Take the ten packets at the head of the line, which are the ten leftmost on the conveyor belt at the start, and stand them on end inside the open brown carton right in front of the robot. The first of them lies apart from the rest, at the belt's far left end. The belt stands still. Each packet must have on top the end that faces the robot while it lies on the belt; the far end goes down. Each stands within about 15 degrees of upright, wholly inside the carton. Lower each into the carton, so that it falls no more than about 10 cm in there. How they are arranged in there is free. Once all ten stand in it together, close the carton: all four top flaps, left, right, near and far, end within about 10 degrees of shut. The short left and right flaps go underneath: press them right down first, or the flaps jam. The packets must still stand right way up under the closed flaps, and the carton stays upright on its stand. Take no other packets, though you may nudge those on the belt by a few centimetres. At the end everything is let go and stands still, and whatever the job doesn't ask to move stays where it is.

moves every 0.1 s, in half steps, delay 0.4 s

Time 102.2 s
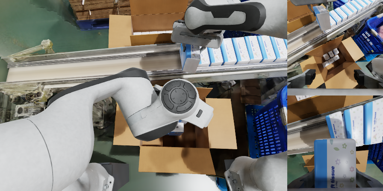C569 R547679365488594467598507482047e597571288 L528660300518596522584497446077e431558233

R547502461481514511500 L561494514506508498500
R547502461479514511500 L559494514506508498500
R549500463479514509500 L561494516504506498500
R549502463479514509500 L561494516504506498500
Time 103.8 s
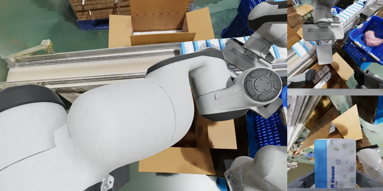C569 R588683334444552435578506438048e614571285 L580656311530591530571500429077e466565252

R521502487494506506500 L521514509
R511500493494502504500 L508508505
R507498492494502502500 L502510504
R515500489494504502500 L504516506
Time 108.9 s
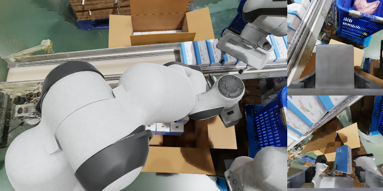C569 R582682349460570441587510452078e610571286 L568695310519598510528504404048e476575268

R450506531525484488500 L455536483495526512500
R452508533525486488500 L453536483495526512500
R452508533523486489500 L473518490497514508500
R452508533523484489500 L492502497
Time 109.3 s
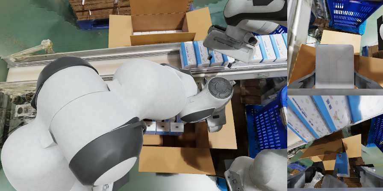C569 R573683355471581449592511463078e606570285 L559701306513599504510503401049e474575270

R452510535525484488500 L504494500
R450512535525484488500 L500498498
R450512533525484490500
R452514535523484489500
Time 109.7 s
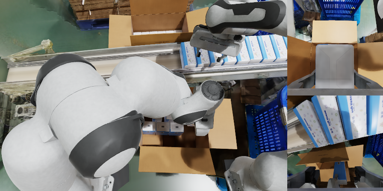C569 R563684361483591462597508476078e601570285 L552707304507600500496500400049e473575272

R472510522515492493500
R475508518512494495500
R478506523514492495500
R466508524516490493500
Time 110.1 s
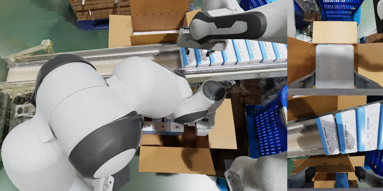C569 R552686368494597478599503490078e597571287 L552707304506600500496500400049e473575272

R479508513508496495500
R489504513506496496500
R491502513506496496500
R481504513508496497500
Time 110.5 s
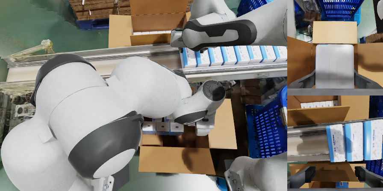C569 R547688372500599488600500497078e594573289 L552707304506600500497501400049e473575272

R483504509508496497500
R489504511506496498500
R489504511506496498500
R487504511506498498500
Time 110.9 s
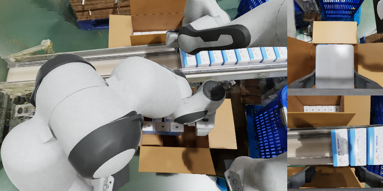C569 R543689374504600494600496501078e592574291 L552707304506600500497501400049e473575272

R491502507
R496500504
hold
hold
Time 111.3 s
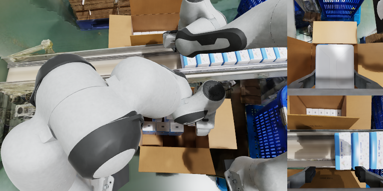C569 R540689376505600499600495504078e591575291 L552707304506600500497501400049e473575272

hold
R500512506500498498500 L502526500
R501522510 L502550500
R503528512 L506568502
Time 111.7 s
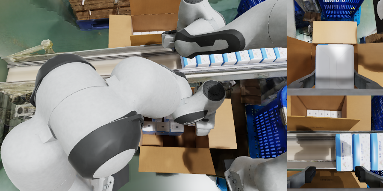C569 R540689376505600499600495504078e591575292 L552707304506600500497501400049e473576273

R503526514 L510566505
R501524512502498500500 L514558505
R501526512 L516558501
R501526512 L516560501
R503524514500498500500 L516560503
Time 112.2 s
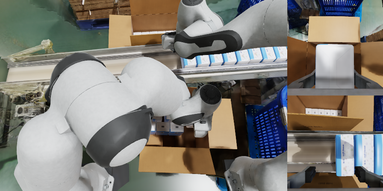C569 R541694378506600499600494505078e590578295 L552716303506600500497500400049e477581276

R501524512 L518560503
R501524512 L518560501
R501528508 L516560503
R502532504 L512560505
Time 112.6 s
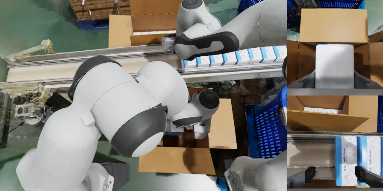C569 R541699380506600500600494506078e590581298 L555728303506600500497500400049e484589280

R490524501 L508562505
R480512499 L504564502
R466508498 L504562502
R462510495 L504562504
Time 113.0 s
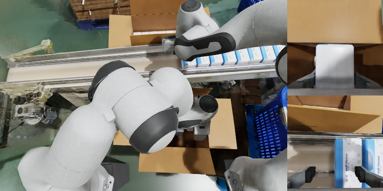C569 R541705382506600499600494507078e589584301 L557741303506600500497500400049e492600282

R474500496 L504562502
R490488497 L502562502
R518484503 L502562502
R534482506 L502562504
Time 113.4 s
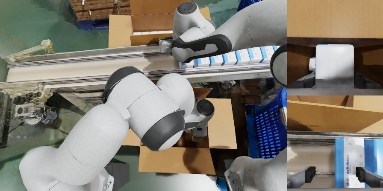C569 R537706382506600500600494507078e588585302 L558752303506600500497500400049e496609284

R536494506 L502562504
R522504503 L502562504
R506524500 L504562504
R504538500 L504562502
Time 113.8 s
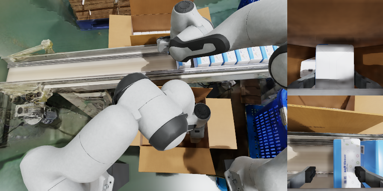C569 R538703383507600500600493506078e587585302 L558766303506600500497500400048e500621285

R502540500 L502552502
R500528502 L502540502
R498510502500500500467 L502518504
R500504502500500500467 L502506504
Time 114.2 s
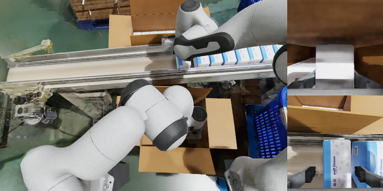C569 R541706383506600499600494507078e589585302 L558777303506600500497500400049e502631285

R502500502500500500481 L500500502500502500520
L498500502500502500520
R502500502 L498500502500502500513
R500502502
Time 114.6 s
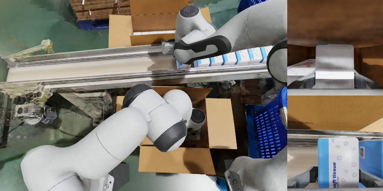C569 R542711383506600499600494507055e588588305 L558784303506600500497500400049e502638285

R500476502 L498452500
R498450500 L496404500e495406492
R496430498 L492368499
R496432494 L488376497
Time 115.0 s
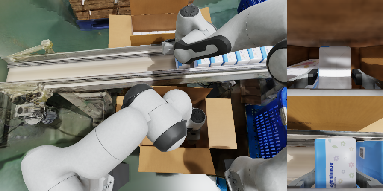C569 R542711383506600499600494507047e589587304 L558783304506600500496500400067e502634285

R498442494 L489392489
R500440494 L491390491
R505446490498502502500 L491400485500492498511
R509458485496504504500 L495420480500486498511
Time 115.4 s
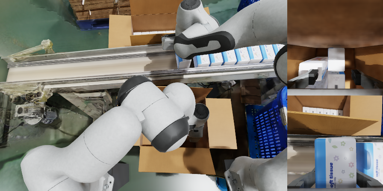C569 R541701384507600500600493507047e589584301 L558764304507600501496501400067e500619284

R513470483494504504500 L498438476500484496507
R509478489 L499458484500490498500
R509476485496502502500 L499450486500490498500
R513476481496506504500 L499444482500486496500
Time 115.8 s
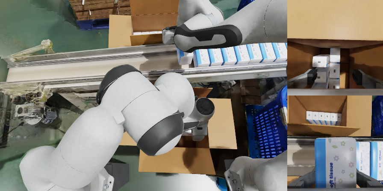C569 R541690383506600499600494506047e591578296 L556743303507600501500501400075e494600281

R522470477494506504500 L504428476502484496500
R513476485496504502500 L499450482502488498500
R516478477490508505500 L503460490500490498500
R526476468485514507500 L506458496500488496500
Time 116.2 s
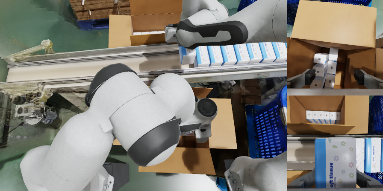C569 R544686380504600496600496503047e592576292 L556732300509600502509501400078e490592276

R541472461483516509500 L512438497500486496500
R539476459483516509500 L512434495500486498500
R535494456483514509500 L518444501500486498500
R539498459483514509500 L518448505502486498500
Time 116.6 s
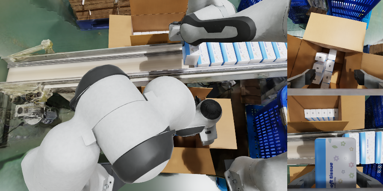C569 R548681377502599490600498498047e594572288 L557722297511599504519502402078e486583270

R539500457483516509500 L522446507502486498500
R537500456483516509500 L523444510500486498500
R539502459483516509500 L525446514500486496500
R539504459483516509500 L525450516500486496500
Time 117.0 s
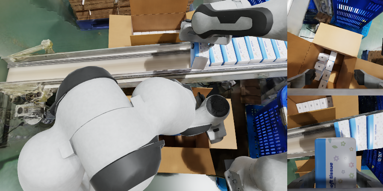C569 R557678368493597477599503484047e598568283 L561708298513599507530502405078e480576265

R539504459484516507500 L525448512500488498500
R539502459484516507500 L525448512500488498500
R537502458483514509500 L525446514502486498500
R539502459485516509500 L523450514502486498500
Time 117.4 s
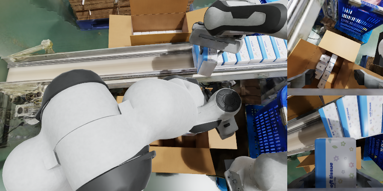C569 R564679360485593467596506473047e600567280 L565697300515598509539502408078e477573262

R539502460485516509500 L523448514500486498500
R539502459483516509500 L525446514500486496500
R539502459483516509500 L525446514500486498500
R539504460484516507500 L525448514502486498500
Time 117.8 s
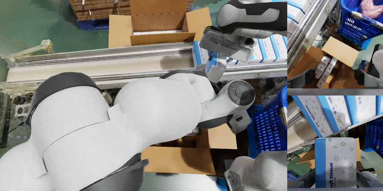C569 R573680352476588458592507462047e602566277 L570686303516598511548502412078e475571259

R537502458485516507500 L525448514502486498500
R537502460483516509500 L525448516502486498500
R539502460483516509500 L525450514500486498500
R539502460483516509500 L527450514502486498500
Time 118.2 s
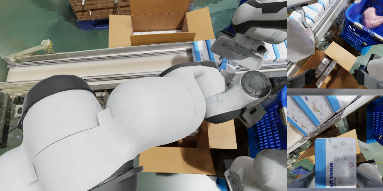C569 R582682343465580451586506449048e605565275 L576674307517598514558501419078e473569257

R520502477492508505500 L515470509502492498500
R517502479494508506500 L515488511502496500500
R517500479490510503500 L519498513500496498500
R526502472490512505500 L525494518500494498500
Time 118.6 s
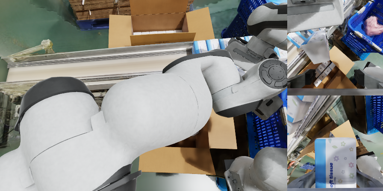C569 R590682335455571446579504438048e608564274 L581663310518597517567500426078e473569256

R523502480492508505500 L517506509
R511502485494506504500 L508516505
R507500488494504504500 L504522502
R509500491496506502500 L506516504
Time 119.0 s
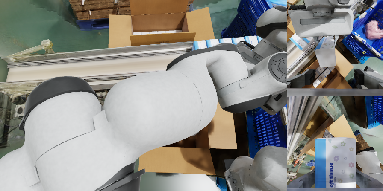C569 R594683331450567445575502434048e610565274 L584661312518597518569500428078e474570257

R509500491496504502500 L504512502
R509500491496504502500 L506512502
R509500489496504504500 L506514502
R507500492 L506510502
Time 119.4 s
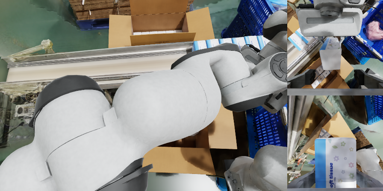C569 R597683328446563444572501431048e611565274 L586664313518597518570500429078e477572258

R502500496 L504506500
hold
hold
R498498500500502500507
